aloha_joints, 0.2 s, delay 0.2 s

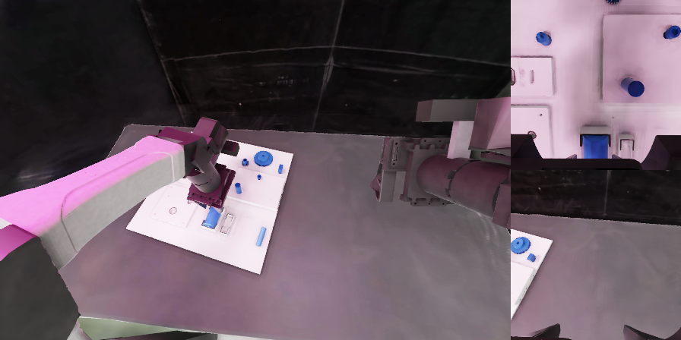R joints 1 72 70 -42 0 0, 330 -247 215, 73 1 -69, 1 -100 0, 74. L joints -19 111 85 -52 -2 -3, 351 133 56, 21 -4 -98, -27 -96 -1, 40. Camera 117 -6 566, 57 5 -82, 4 -100 -3
[-0.333, 1.933, 1.483, -0.904, -0.028, -0.055, 0.54, 0.009, 1.251, 1.226, -0.733, -0.006, -0.004, 1.00]

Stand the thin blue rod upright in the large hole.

[-0.450, 1.857, 1.437, -0.898, -0.036, -0.213, 0.54, 0.009, 1.251, 1.226, -0.733, -0.006, -0.004, 1.00]
